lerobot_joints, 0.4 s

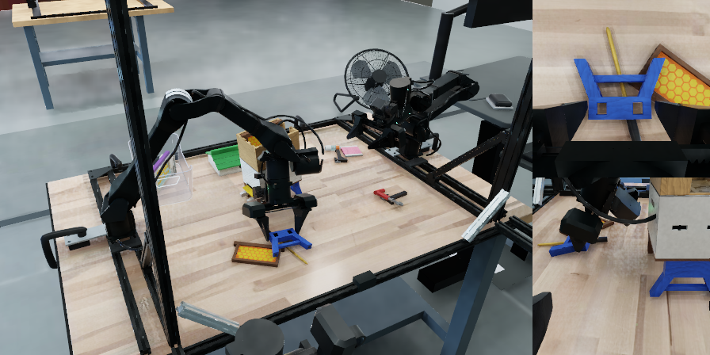R joints 9 17 4 -5 -1 2, -40 -221 156, -15 95 -28, 99 15 -4, 80. L joints -15 125 85 -51 23 -104, -168 99 25, -37 11 -92, 3 99 10, 80. Camera -937 524 731, 76 -38 -52, -44 -90 0
{"right_j1.pos": 8.8, "right_j2.pos": 16.9, "right_j3.pos": 4.1, "right_j4.pos": -4.7, "right_j5.pos": -0.6, "right_j6.pos": 2.4, "right_grip.pos": 100, "left_j1.pos": -14.6, "left_j2.pos": 125.4, "left_j3.pos": 85.4, "left_j4.pos": -50.6, "left_j5.pos": 23.1, "left_j6.pos": -104.0, "left_grip.pos": 100}

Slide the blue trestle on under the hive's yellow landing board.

{"right_j1.pos": 8.8, "right_j2.pos": 16.9, "right_j3.pos": 4.1, "right_j4.pos": -4.7, "right_j5.pos": -0.6, "right_j6.pos": 2.4, "right_grip.pos": 100, "left_j1.pos": -14.6, "left_j2.pos": 125.3, "left_j3.pos": 85.3, "left_j4.pos": -50.5, "left_j5.pos": 23.1, "left_j6.pos": -104.0, "left_grip.pos": 73}
